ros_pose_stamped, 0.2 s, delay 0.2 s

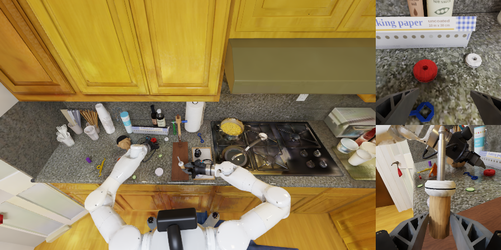R 442 -29 108, 28 92 -26, 92 -33 -21, 23. L 686 196 62, 71 -22 -67, -26 -96 5, 63. Camera -87 -37 1111, 67 -4 -74, -6 -100 -1
right_pose: {position: {x: 0.4417, y: -0.0286, z: 0.1075}, orientation: {x: -0.684, y: -0.404, z: -0.445, w: 0.413}}
right_gripper: {position: 0.0231}
left_pose: {position: {x: 0.6861, y: 0.1957, z: 0.0623}, orientation: {x: 0.907, y: -0.110, z: 0.399, w: 0.075}}
left_gripper: {position: 0.0627}

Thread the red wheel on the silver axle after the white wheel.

right_pose: {position: {x: 0.4417, y: -0.0286, z: 0.1073}, orientation: {x: -0.684, y: -0.404, z: -0.445, w: 0.413}}
right_gripper: {position: 0.0000}
left_pose: {position: {x: 0.7192, y: 0.2183, z: 0.0435}, orientation: {x: 0.914, y: -0.048, z: 0.403, w: 0.020}}
left_gripper: {position: 0.0641}
